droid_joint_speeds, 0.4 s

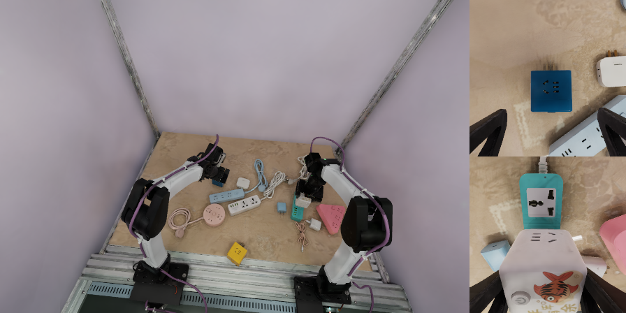R joints 6 106 82 -66 0 21, 339 -268 96, -1 -1 -100, -26 -97 1, 57. L joints -22 104 75 -32 -3 -5, 419 150 115, 48 -13 -86, -28 -96 -1, 87. Camera -90 42 871, 64 3 -77, 9 -100 3

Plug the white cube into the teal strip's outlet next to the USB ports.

[0.01, 0.06, -0.01, 0.01, 0.01, 0.01, 0.81, 0.00, 0.00, 0.00, 0.00, 0.00, 0.00, 0.00]
